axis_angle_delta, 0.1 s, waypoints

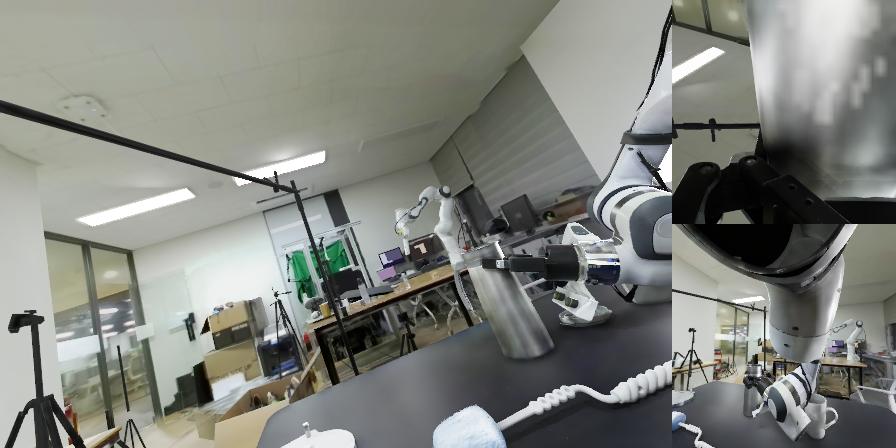R 645 117 198, 35 87 34, -93 37 0, 80. Camera 21 411 263, 98 -3 21, 5 -94 -34

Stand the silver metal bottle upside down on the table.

position: -0.1 0.1 1.4; rotation: -0.93 0.35 0.12 3.9; gripper: 3.9
